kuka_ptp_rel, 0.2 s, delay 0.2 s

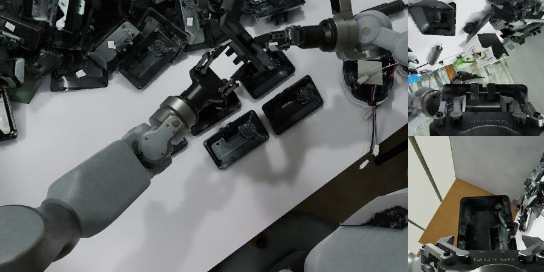R joints -55 40 -3 89 98 -30 -43, 485 -112 226, 42 90 12, 43 -8 -90, 102. L joints 160 51 -75 -96 130 38 11, 484 -88 206, 29 -95 -13, 89 22 40, 52. Camera 162 222 947, 27 -18 -95, -57 -82 0

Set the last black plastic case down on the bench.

R: PTP_REL {A1 2.04, A2 -1.62, A3 -3.85, A4 0.05, A5 2.25, A6 2.42, A7 -0.17}
R: GRIP(67.7)
L: GRIP(17.5)
